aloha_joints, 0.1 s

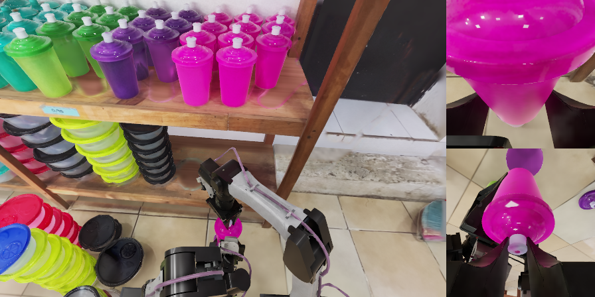R joints 44 109 98 -80 -3 6, 222 3 143, -4 4 -100, 62 -78 -5, 22. L joints -78 114 18 66 -74 -29, 210 3 20, 99 -3 -13, -3 -100 1, 70. Camera -55 33 849, 66 0 -75, 4 -100 3
[-1.365, 1.988, 0.320, 1.150, -1.299, -0.506, 0.80, 0.770, 1.895, 1.717, -1.388, -0.050, 0.098, 0.25]

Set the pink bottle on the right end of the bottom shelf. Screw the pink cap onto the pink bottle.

[-1.360, 1.987, 0.323, 1.119, -1.285, -0.503, 0.33, 0.746, 1.880, 1.675, -1.368, -0.022, 0.467, 0.12]
